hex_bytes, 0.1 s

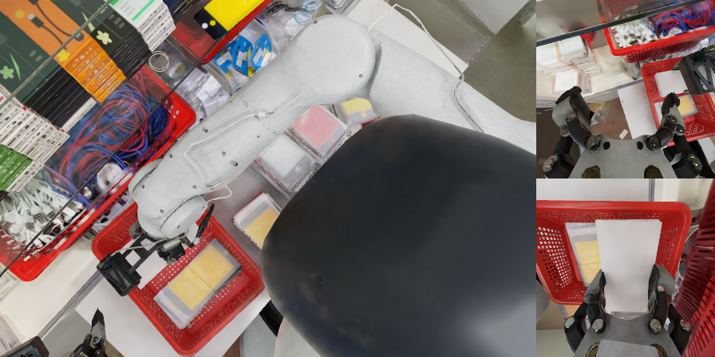R -208 995 62, -25 94 -24, -69 0 72, 75. L -332 875 -85, -42 56 71, 86 -1 52, 120. Camera 1100, 0 98 19, 100 0 0

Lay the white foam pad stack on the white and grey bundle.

7998017D97D28088A8B81800800800800800800000
